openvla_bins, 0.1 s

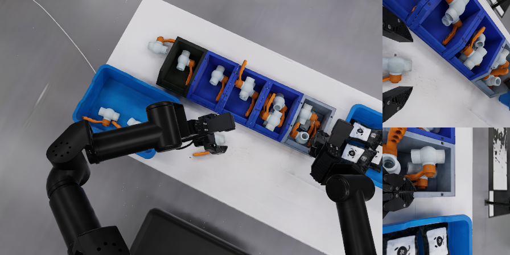R 447 25 1361, 25 -35 90, 90 42 -8, 3. L 103 25 1337, 51 7 86, 19 96 -19, 84. Camera 1410, 0 -19 -98

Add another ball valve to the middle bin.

128 128 128 128 128 128 0 128 129 130 129 130 132 200
